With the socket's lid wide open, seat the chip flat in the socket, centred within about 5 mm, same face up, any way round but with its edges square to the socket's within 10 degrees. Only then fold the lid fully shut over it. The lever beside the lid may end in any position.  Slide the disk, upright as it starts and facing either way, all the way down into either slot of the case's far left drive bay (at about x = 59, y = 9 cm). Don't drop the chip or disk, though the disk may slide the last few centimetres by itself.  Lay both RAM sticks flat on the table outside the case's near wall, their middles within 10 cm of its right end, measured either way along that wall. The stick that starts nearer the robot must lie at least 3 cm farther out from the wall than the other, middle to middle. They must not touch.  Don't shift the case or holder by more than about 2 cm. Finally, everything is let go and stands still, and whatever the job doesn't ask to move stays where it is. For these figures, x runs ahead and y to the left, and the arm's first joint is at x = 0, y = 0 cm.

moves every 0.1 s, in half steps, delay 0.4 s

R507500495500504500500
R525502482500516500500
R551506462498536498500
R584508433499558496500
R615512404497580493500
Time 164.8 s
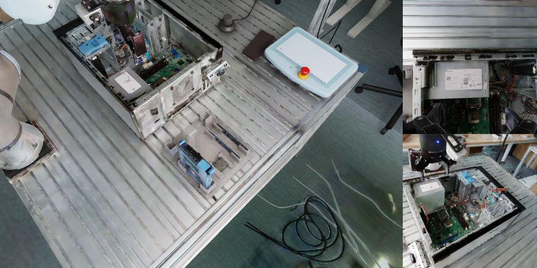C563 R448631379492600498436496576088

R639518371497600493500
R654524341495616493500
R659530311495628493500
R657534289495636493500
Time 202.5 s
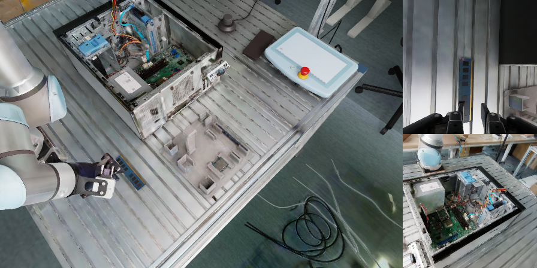C563 R440671307534586537564450559026

R692404540475498518500
R692406564473500514500
R695406583474502510500
R679412593477502506500
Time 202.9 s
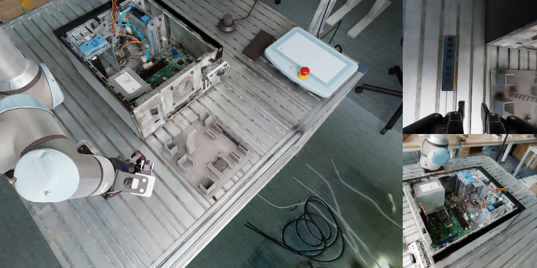C563 R460659303520594529568465564026

R642432584481502503500
R595454562488502502500
R556474540492502501500
R529488523
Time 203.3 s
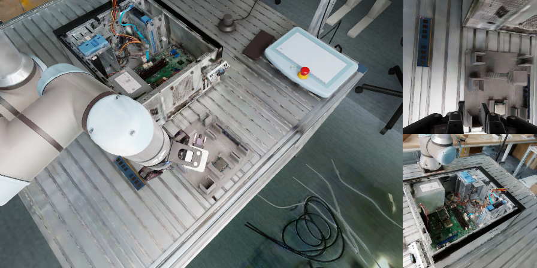C563 R483647308513597519570477568026

R512496512
R505500507
R503502505
hold
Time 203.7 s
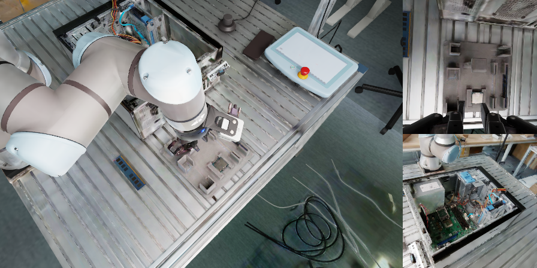C563 R496640316512598513571482568026

hold
hold
hold
hold
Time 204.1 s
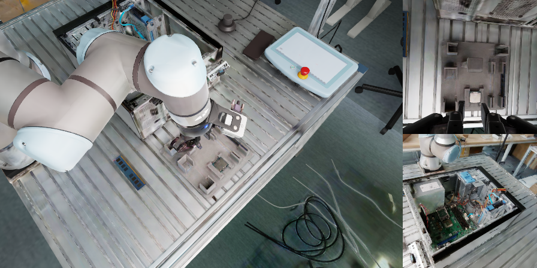C563 R497640317512599512571483568026

hold
R511512506
R542550525497500508500
R582604558492500513500
R616660594485500518500
R633702627480500521500
R608670609483500515500
R594670615483500515500
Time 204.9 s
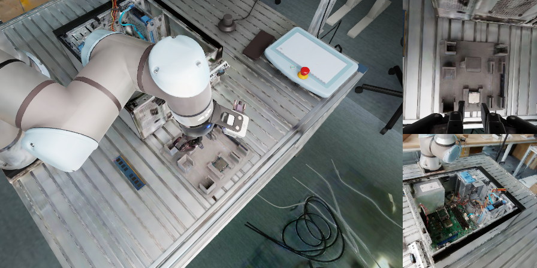C563 R499642318511599511571484568026

R569640597486500510500
R547600571491500507500
R529564545493500505500
R514536525
